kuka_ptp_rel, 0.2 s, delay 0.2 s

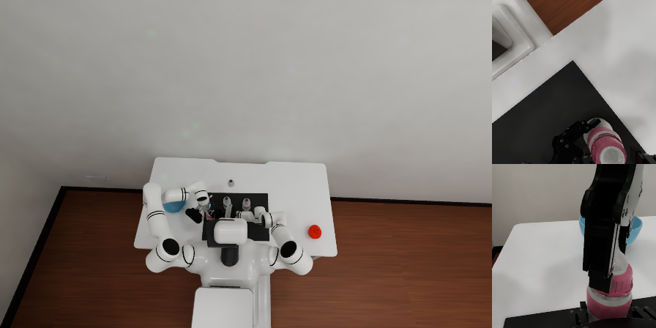R joints 63 129 -52 25 -86 -51 22, 281 155 47, 9 88 -46, 99 -11 0, 47. L joints -64 -81 152 93 -76 -69 145, 279 157 119, -1 0 -100, 59 81 -1, 51. Camera -120 -47 1480, 47 0 -88, 1 -100 1

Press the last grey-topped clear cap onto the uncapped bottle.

R: GRIP(3.0)
L: PTP_REL {A1 3.49, A2 0.97, A3 -2.76, A4 -0.62, A5 2.78, A6 2.95, A7 -15.11}
L: GRIP(52.4)
